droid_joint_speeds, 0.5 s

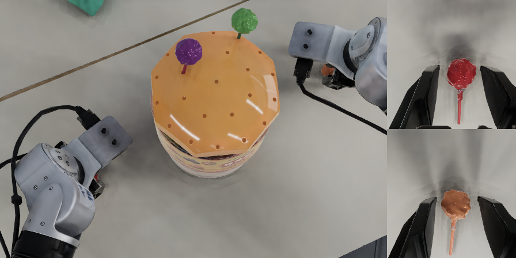R joints -66 -54 50 31 9 49 57, 359 -261 20, 25 3 -97, 76 -63 17, 38. L joints -79 44 -66 21 -13 53 -61, 351 127 19, 12 -16 -98, -95 -31 -7, 38. Camera 151 51 824, 24 -11 -96, -40 -92 0

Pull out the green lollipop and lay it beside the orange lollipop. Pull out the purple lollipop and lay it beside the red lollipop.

[0.20, -0.35, -0.33, -0.39, 0.27, -0.09, 0.06, 0.42, 0.13, 0.34, 0.37, -0.48, -0.24, 0.08, 0.09, 0.42]
